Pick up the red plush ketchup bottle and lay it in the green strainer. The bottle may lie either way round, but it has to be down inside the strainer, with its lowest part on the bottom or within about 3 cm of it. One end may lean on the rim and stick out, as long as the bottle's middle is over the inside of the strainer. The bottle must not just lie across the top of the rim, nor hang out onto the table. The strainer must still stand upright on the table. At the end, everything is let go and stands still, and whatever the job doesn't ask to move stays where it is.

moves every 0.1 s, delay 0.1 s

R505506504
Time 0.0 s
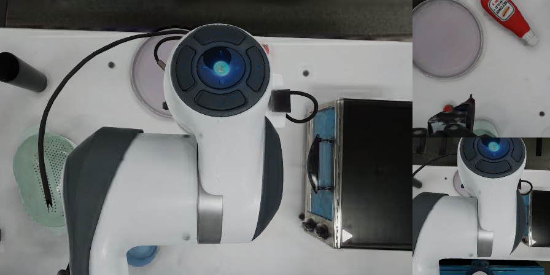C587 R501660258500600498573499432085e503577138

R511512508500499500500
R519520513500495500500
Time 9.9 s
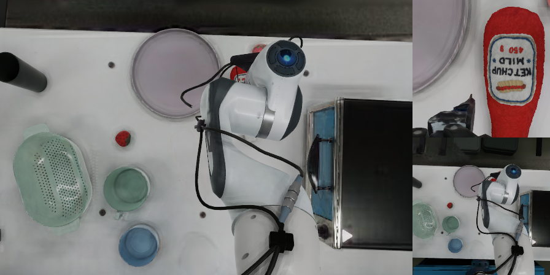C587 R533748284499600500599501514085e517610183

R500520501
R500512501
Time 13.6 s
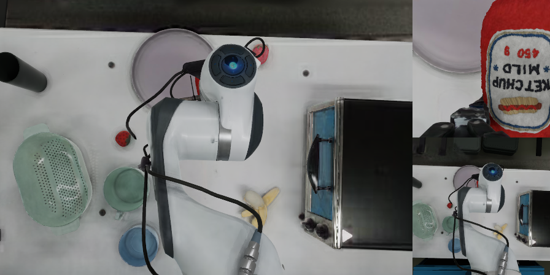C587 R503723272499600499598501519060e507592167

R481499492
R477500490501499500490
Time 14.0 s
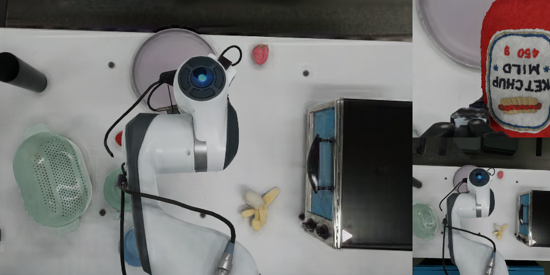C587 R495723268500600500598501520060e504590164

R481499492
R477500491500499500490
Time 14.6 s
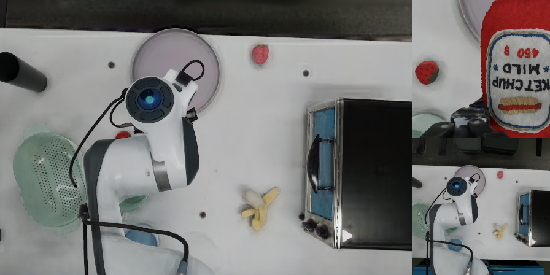C587 R479724261500600500598500522060e499587160

R464500486500498500490
R477499491
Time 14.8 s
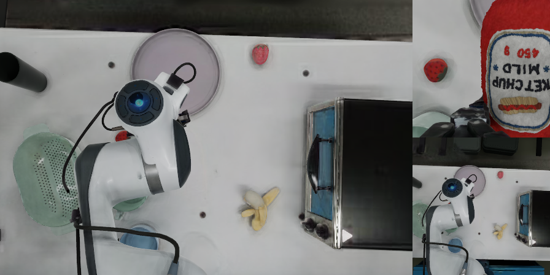C587 R473724259500600499597500523060e498587160

R481499493
R476500491500499500490
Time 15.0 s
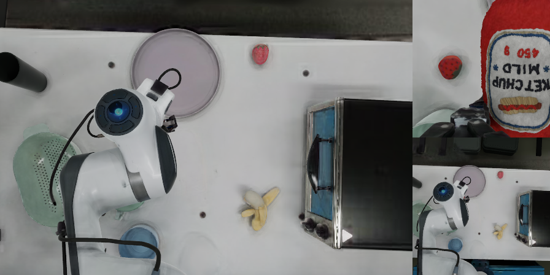C587 R468724257500600500597500524060e497586159

R464500487
R477499491
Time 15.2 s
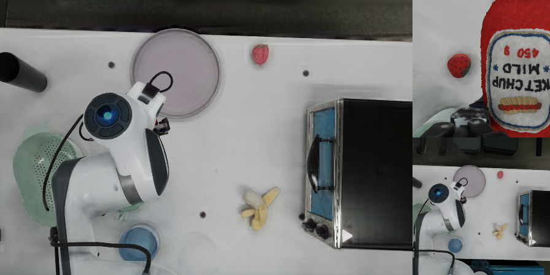C587 R462724255500600499597500525060e496586158

R482498493501499500490
R476499491
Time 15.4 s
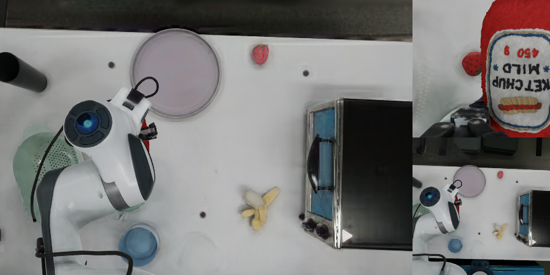C587 R457724253500600500597500525060e494586158

R464500486500498500490
R477499491
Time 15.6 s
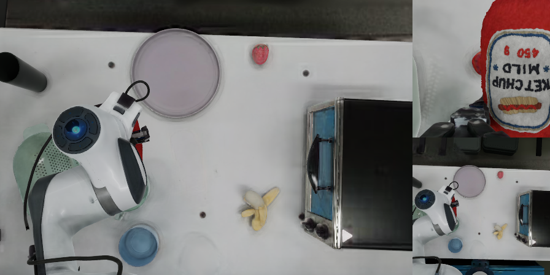C587 R451724250500600500596500527060e493586157

R482500493
R476500491500499500490
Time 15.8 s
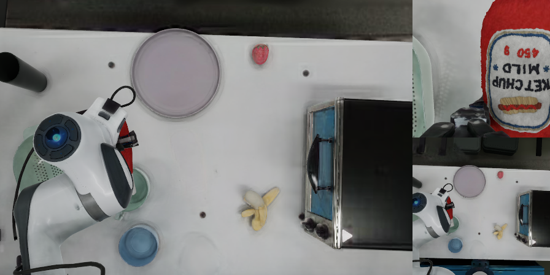C587 R446724248500600500596500527060e491586157

R464500486
R476499492
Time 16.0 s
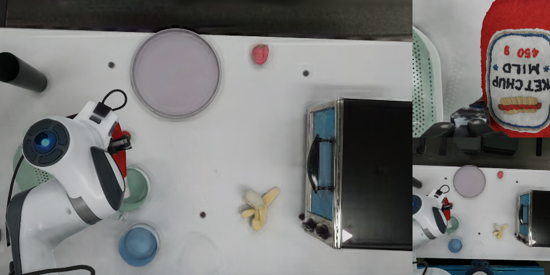C587 R440725245500600499596500528060e490586157

R480500495500499500490
R475501493
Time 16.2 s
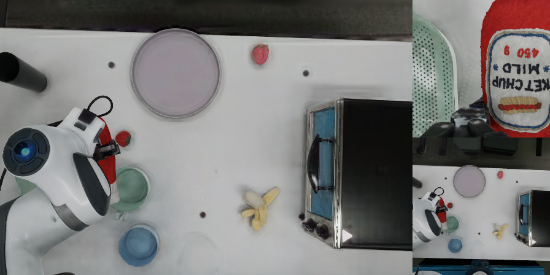C587 R435724243500600500596500529060e488586156

R463501487
R477499492
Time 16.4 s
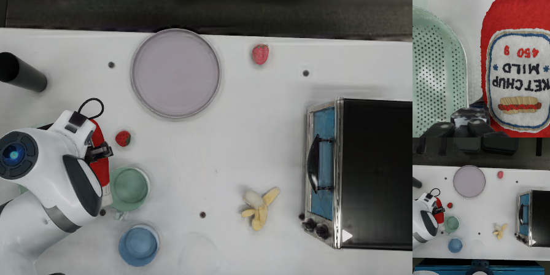C587 R429725241500600500596500530060e487586157

R481499494500499500490
R475500492
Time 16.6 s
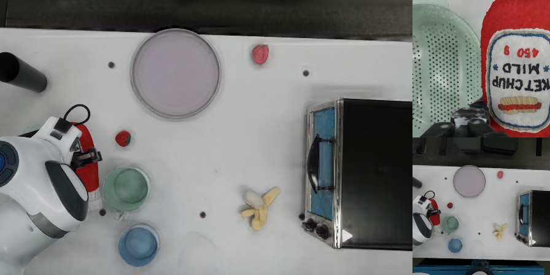C587 R424725239500600500595500530060e485587157

R463500486500498500490
R476499492
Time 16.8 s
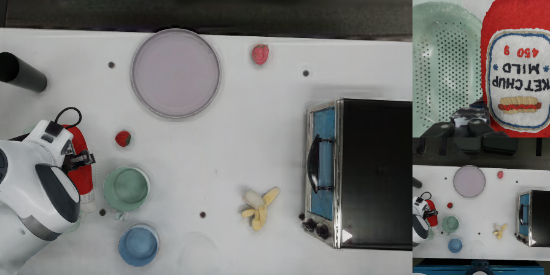C587 R415725235500600500595500532060e483588157

R481499494
R476500492
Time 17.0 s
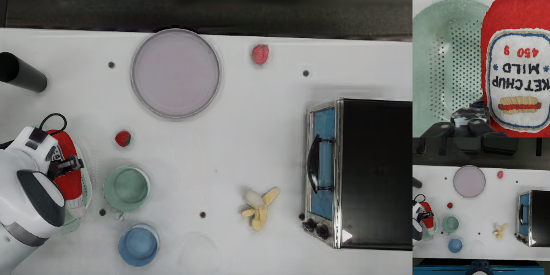C587 R413725234500600500595500532060e482588157

R467501487500499500490
R476500492
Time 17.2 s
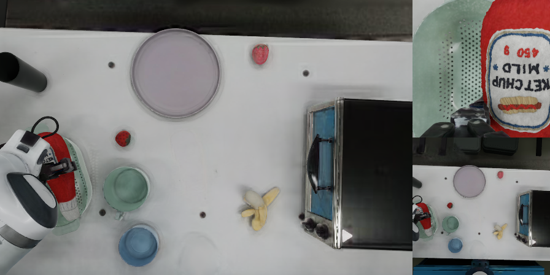C587 R405725231500600500595500533060e480589158

R485499497
R486499496
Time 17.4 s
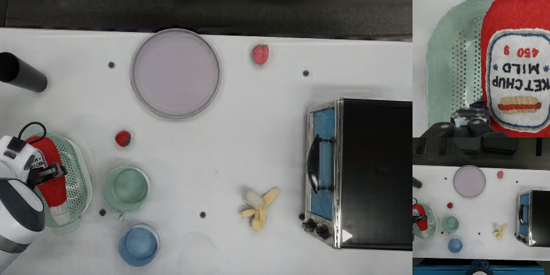C587 R403725230500600500595500533060e478590158

R484500494
R488500496
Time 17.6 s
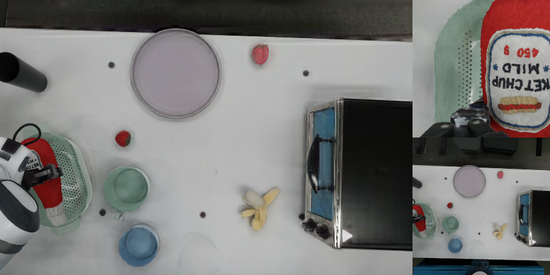C587 R400725229500600500595500533060e477590158

R492500499
R493499499
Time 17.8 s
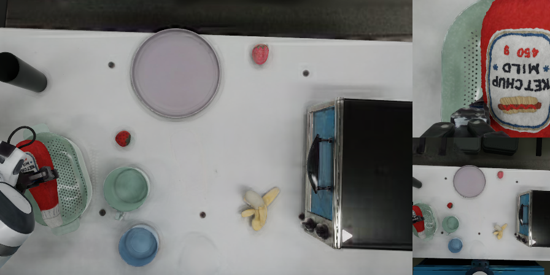C587 R398726228500600500595500533060e477591158

R492499498
R492499498
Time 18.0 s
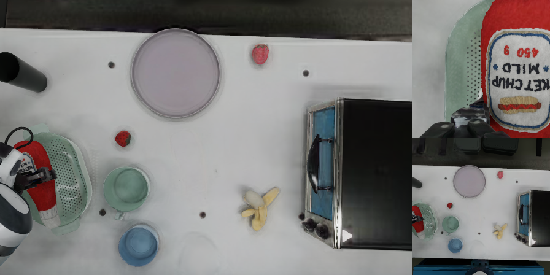C587 R396726227500600500595500533060e476591159

R492499498
R494499499
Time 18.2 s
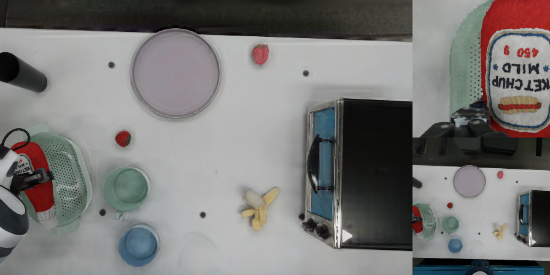C587 R395726227500600500595500533060e475591159

R497499500
hold
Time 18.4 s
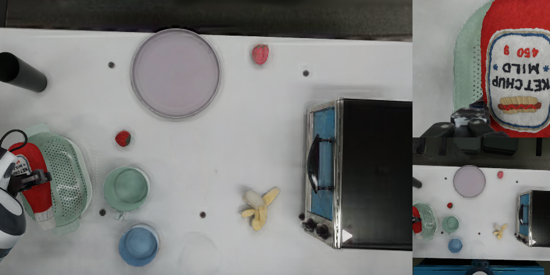C587 R394726226500600500595500533060e475591159

hold
hold
hold
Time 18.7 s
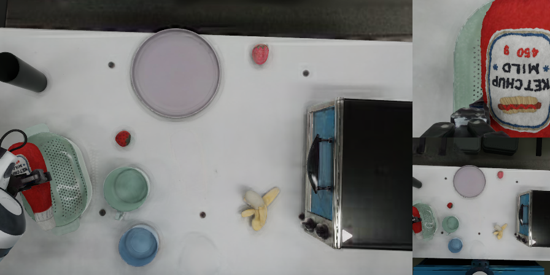C587 R394726227500600500595500533060e475591159

hold
hold
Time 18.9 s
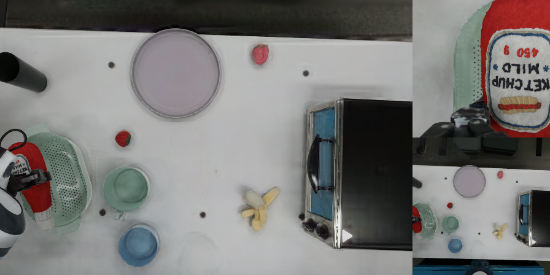C587 R394725227500600500595500533060e475592159

hold
R501508503
R502515505
R502527508500502500490
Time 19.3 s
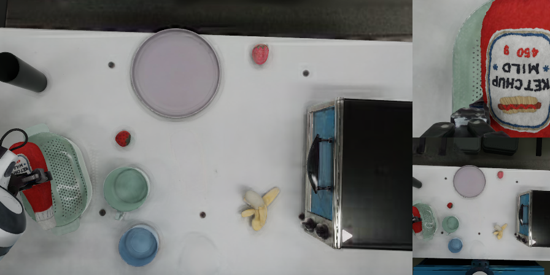C587 R394727227500600500595500532059e475592160

R502533508500503500490
R501526506
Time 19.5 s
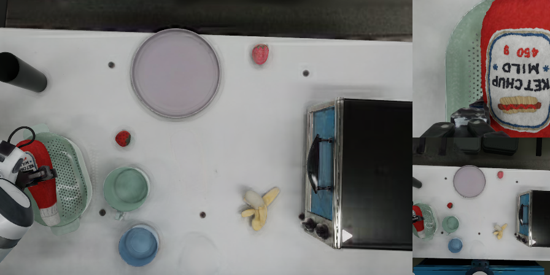C587 R395733229501600499595500531059e473595163

R499525503
R499525501
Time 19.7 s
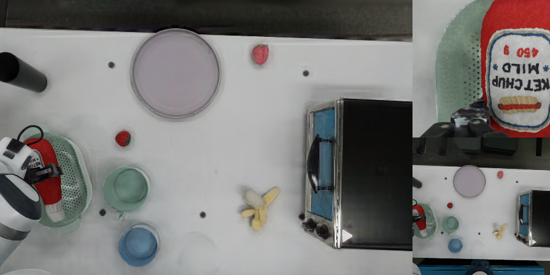C587 R395739230501600499595500530059e472598166

R499528500
R499525502
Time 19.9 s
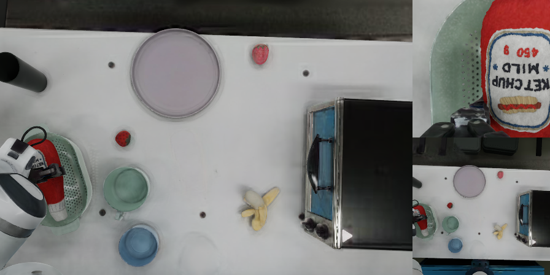C587 R395745229501600499595500530059e471600167

R499516502
R499511501
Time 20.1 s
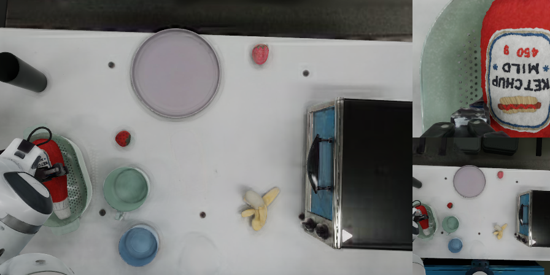C587 R395750229501600499595500530059e469603169

R499511501
R499510501
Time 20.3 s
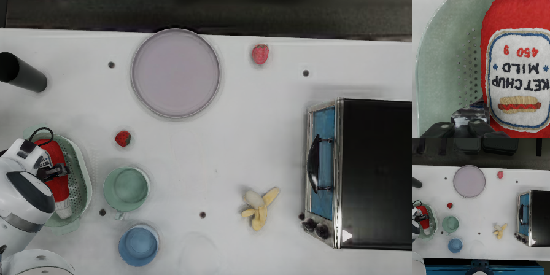C587 R395752229501600499595500530059e469604170

R499510501
R499506500
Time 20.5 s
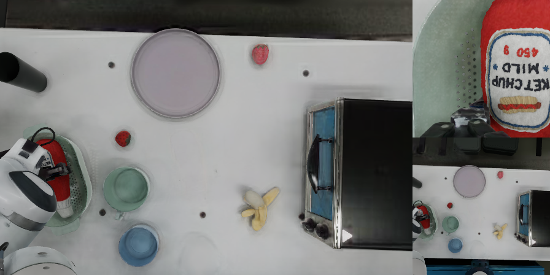C587 R395754229501600499595500530059e468605171

R499504501
R499505501
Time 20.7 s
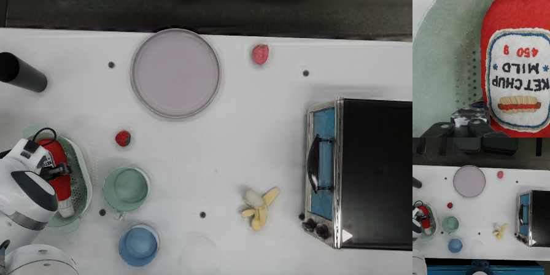C587 R395755229501600499595500530059e468606171

R499508501
R499508501
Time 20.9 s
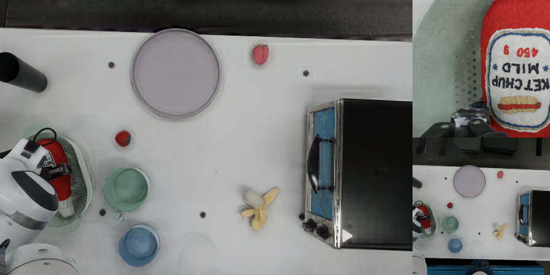C587 R395757229501600499595500530059e467607172

R499504501
hold
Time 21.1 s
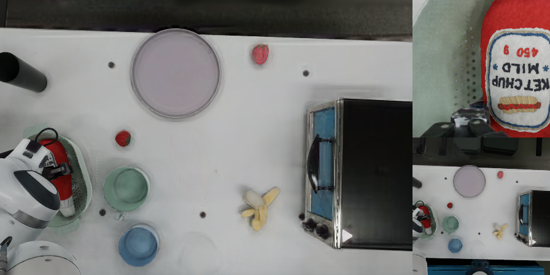C587 R395758230501600499595500530059e467607172

hold
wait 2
R500500500500500500526
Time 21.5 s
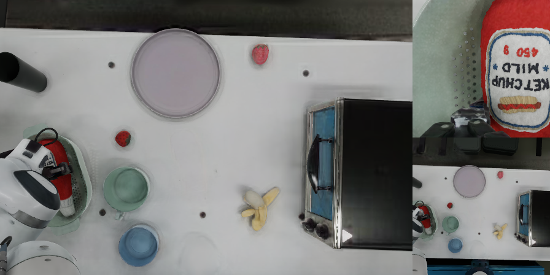C587 R395758230501600499595500530059e467607172

R500500500500500500526
R500499500500500500526
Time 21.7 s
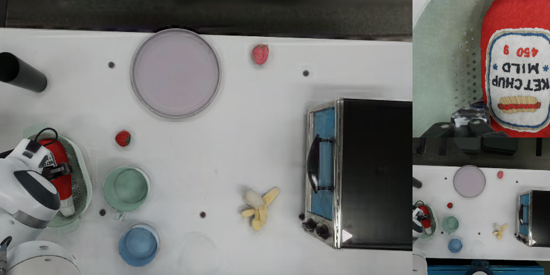C587 R395758230501600499595500530062e467607172

R500498499500500500520
R500491499500500500511
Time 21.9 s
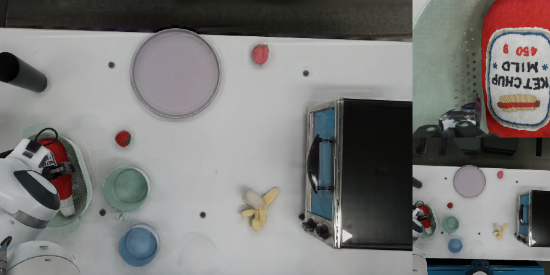C587 R395758230500600500595500530083e467607172

R501483499
R502470498
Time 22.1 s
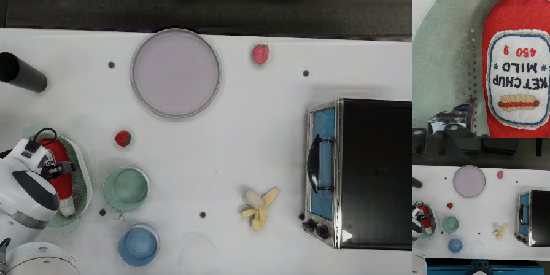C587 R395755230501600500595499530085e468605171

R501462497
R501455497
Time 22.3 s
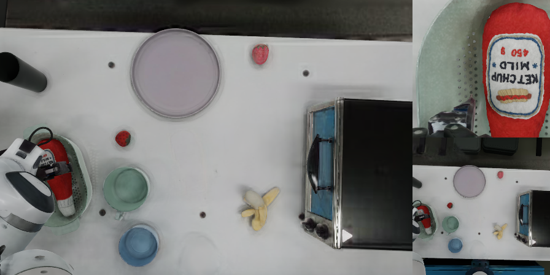C587 R395749230501600500595499530085e469603169

R501453497
R501456497
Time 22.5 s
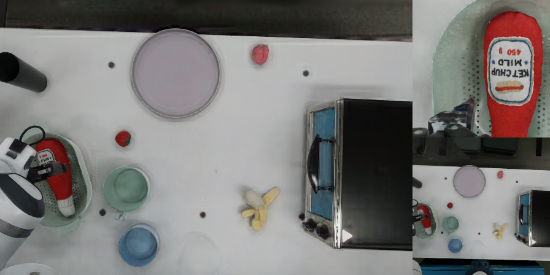C587 R395740230501600501595499530085e471598166

R501460497
R501471497
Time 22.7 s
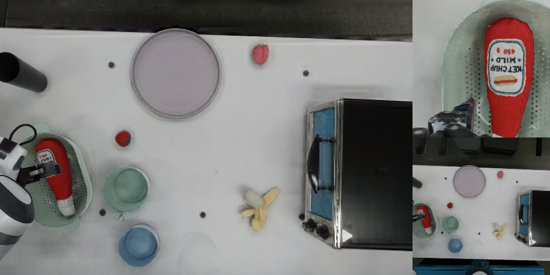C587 R395730230501600501596499530085e474594162

R501479498
R500491498
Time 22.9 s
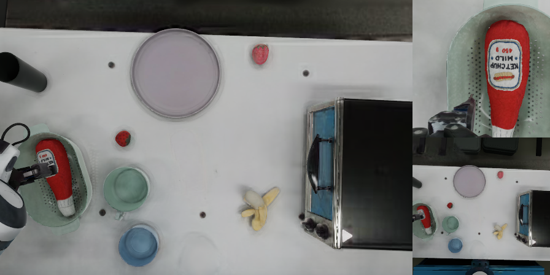C587 R395725230501600500596499530085e475592160

R500498498
R500501498
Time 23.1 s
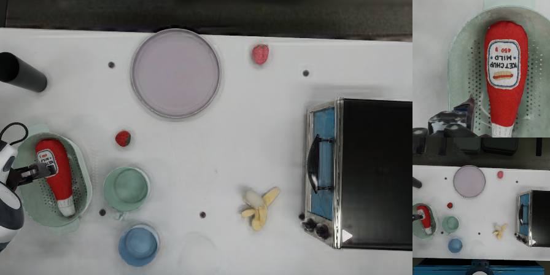C587 R395723230501600500595499530085e475592159

hold
hold
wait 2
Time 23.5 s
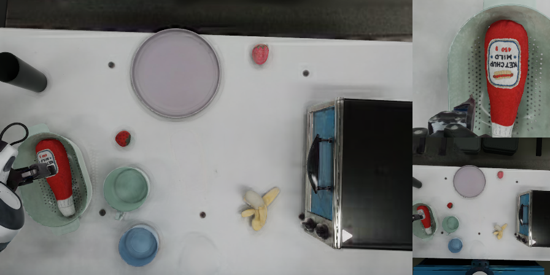C587 R395723230501600500595500530085e475592159

hold
hold
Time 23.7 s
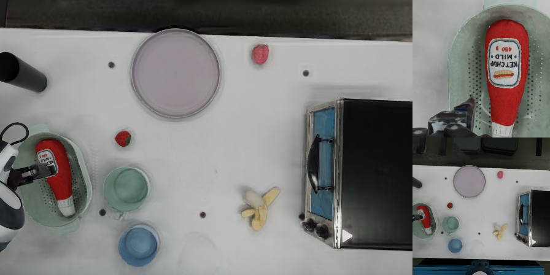C587 R395723230500600500595500530085e476592159

hold
hold
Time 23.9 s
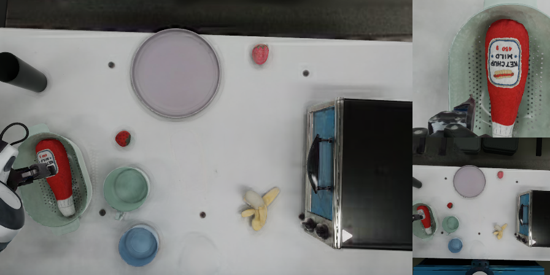C587 R395723230500600500595500530085e476592159

hold
hold
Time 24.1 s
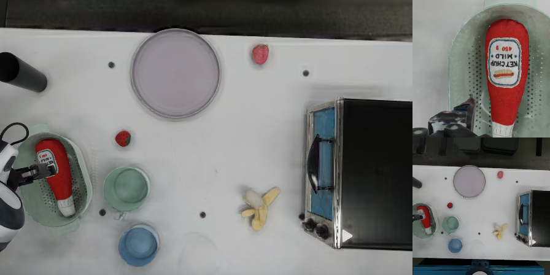C587 R395723230500600500595500530085e476592159

hold
hold
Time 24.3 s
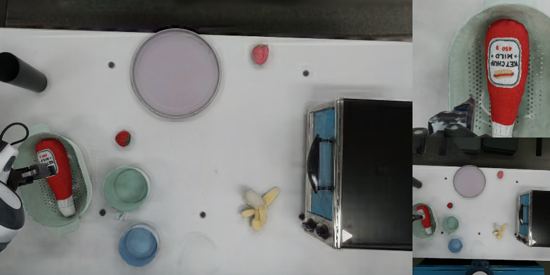C587 R395723230500600500595500530085e476592159

hold
hold
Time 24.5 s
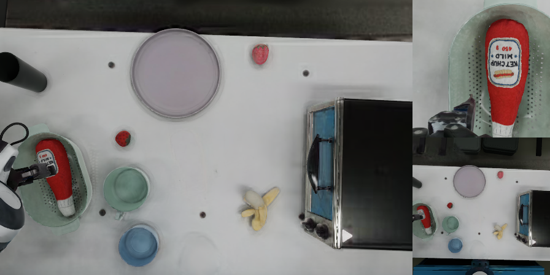C587 R395723230500600500595500530085e476592159

done
